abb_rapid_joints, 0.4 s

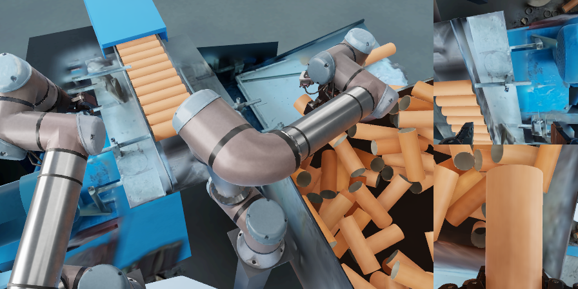R joints 17 -101 111 -89 -86 -86, 244 -520 408, 1 21 -98, -22 95 20, 56. L joints 62 -117 107 -102 -92 -20, 400 160 576, 32 -21 -92, 15 97 -16, 88. Camera -317 56 1390, 50 -21 -84, -39 -92 0
T_ROB_R: MoveAbsJ [16.7,-101.2,111.3,-88.6,-86.4,-86.1], vmax, fine, tool0;
T_ROB_R: g_MoveTo 56.3;
T_ROB_L: MoveAbsJ [62.1,-116.8,107.0,-102.0,-91.8,-20.3], vmax, fine, tool0;
T_ROB_L: g_MoveTo 87.6;

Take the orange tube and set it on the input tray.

T_ROB_R: MoveAbsJ [30.8,-96.4,106.5,-79.2,-70.0,-56.0], vmax, fine, tool0;
T_ROB_R: g_MoveTo 17.1;
T_ROB_L: MoveAbsJ [54.3,-100.8,99.7,-106.0,-107.1,-21.3], vmax, fine, tool0;
